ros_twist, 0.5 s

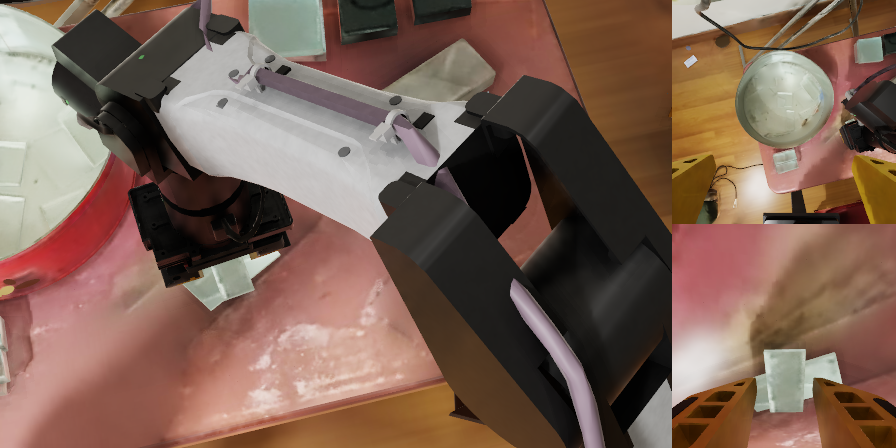R 276 83 18, 0 0 -100, 34 -94 0, 37. L 274 271 308, 47 0 -88, 0 -100 0, 94. Camera 0 0 701, 40 -1 -91, 0 -100 1

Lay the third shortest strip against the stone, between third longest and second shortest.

right_twist: {linear: {x: 0.001, y: -0.001, z: 0.000}, angular: {x: 0.00, y: 0.00, z: 0.00}}
right_gripper: {position: 0.038}
left_twist: {linear: {x: 0.000, y: 0.000, z: 0.000}, angular: {x: 0.00, y: 0.00, z: 0.00}}
left_gripper: {position: 0.094}
